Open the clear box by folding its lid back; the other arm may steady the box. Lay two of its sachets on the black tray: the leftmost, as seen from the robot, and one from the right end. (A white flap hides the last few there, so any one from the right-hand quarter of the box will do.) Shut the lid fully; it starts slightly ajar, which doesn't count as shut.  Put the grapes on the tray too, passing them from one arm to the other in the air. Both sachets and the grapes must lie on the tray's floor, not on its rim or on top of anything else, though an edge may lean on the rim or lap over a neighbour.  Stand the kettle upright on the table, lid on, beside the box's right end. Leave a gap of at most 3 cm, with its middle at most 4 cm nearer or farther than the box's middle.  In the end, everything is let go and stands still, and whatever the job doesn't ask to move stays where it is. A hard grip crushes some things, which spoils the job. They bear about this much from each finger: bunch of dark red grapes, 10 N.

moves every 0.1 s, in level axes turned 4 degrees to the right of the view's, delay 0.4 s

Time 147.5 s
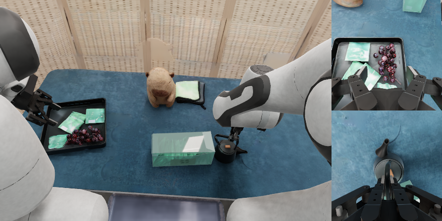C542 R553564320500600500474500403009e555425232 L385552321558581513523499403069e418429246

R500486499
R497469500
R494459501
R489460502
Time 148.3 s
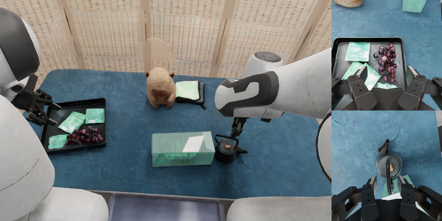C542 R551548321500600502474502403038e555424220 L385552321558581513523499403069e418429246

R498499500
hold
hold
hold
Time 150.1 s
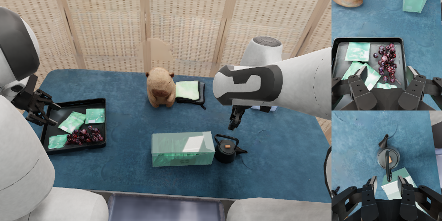C542 R548543321500600501474501403038e555425216 L385552321558581513523499403069e418429246

done
